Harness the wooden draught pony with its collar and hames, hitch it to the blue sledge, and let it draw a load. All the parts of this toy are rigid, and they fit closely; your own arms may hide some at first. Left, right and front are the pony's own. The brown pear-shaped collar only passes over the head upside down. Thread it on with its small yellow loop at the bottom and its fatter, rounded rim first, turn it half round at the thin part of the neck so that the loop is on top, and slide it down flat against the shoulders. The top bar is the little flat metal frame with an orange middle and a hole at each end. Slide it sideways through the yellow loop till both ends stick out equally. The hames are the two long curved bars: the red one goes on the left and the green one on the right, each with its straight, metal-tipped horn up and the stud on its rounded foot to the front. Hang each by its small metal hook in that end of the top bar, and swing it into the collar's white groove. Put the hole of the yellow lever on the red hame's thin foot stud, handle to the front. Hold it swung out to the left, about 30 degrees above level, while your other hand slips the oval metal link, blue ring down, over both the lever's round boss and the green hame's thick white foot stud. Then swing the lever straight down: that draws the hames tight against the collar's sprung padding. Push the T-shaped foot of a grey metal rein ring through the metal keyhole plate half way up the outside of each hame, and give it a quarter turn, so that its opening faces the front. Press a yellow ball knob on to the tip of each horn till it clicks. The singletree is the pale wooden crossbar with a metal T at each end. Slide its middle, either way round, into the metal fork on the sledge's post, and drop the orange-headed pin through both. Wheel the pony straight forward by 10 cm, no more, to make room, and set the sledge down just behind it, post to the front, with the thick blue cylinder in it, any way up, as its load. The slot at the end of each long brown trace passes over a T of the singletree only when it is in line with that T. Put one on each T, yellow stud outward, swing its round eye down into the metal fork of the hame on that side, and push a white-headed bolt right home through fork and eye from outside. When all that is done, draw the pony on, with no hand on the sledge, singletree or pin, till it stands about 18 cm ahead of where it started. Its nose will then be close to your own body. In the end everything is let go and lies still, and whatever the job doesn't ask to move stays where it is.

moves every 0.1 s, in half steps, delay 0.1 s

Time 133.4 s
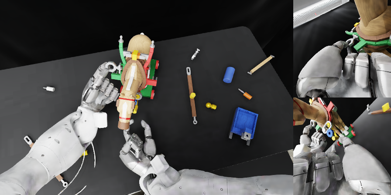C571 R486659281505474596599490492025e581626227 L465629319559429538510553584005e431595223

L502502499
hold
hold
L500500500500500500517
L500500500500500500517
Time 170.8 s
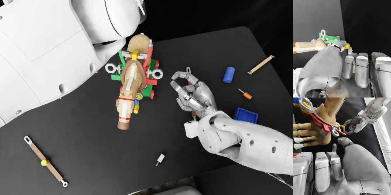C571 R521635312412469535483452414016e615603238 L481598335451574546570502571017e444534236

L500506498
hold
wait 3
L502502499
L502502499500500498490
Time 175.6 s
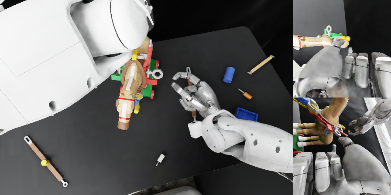C571 R524638312407479529482455412026e618600238 L486595327453575546571501571031e441530233

R557542504510478451500e535460492
R557542502510480451500e532464489
R560544499510482451500
R560540499513480450500
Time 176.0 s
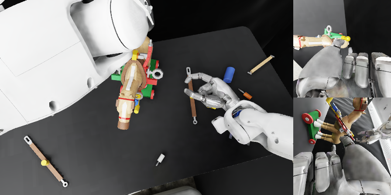C571 R536647312402514513483469406030e625590238 L486595327453575546571501571031e441530233

R560540499511480449500
R561540497510482451500
R561540497510482451500
R557542494511480449500
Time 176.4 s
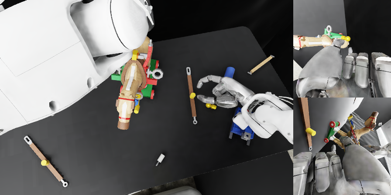C571 R549654312413550501489483402030e629582237 L486595327453575546571501571031e441530233

R555540493510480451500
R553542495510482451500
R551542494511480449500
R541540494512478452500
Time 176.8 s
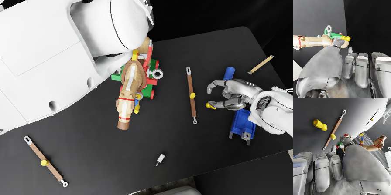C571 R561663311439579495500493400030e630578237 L486595327453575546571501571031e441530233

R533538494512480453500
R516520496506490475500
R502504500
hold
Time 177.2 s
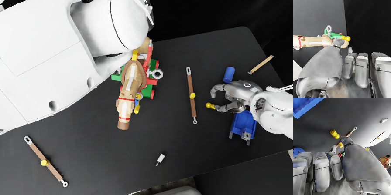C571 R565668310462592495509498400030e630577239 L486595327453575546571501571031e441530233

hold
R492518498
R484536496
R485534494500498500495
R489526495500498500495
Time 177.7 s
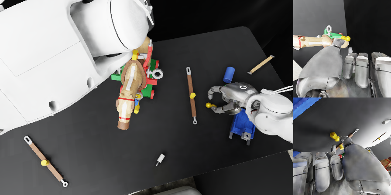C571 R563672310462592495509498400030e628579240 L486595327453575546571501571031e441530233

R492518498
R494514499
R496510499
R499506498
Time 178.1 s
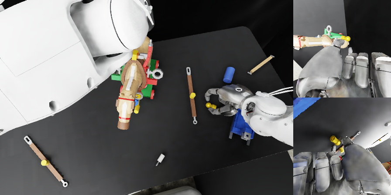C571 R562676309462592495510498400028e626581242 L486595327453575546571501571031e441530233

R499502498500500500473
R498500500500500500473
R500500500500500500485
R500500500500500500485
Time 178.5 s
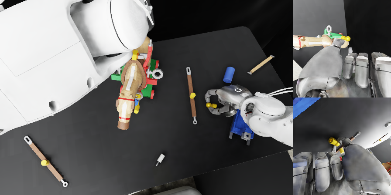C571 R562676309462592495510498401018e626582242 L486595327453575546571501571031e441530233

R500500500500500500485
R500484500
R500466500
R503448503
R503438503
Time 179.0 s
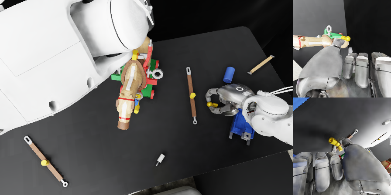C571 R562671309462592494510498401018e627580241 L486595327453575546571501571031e441530233

R503464503
R501490502
hold
hold
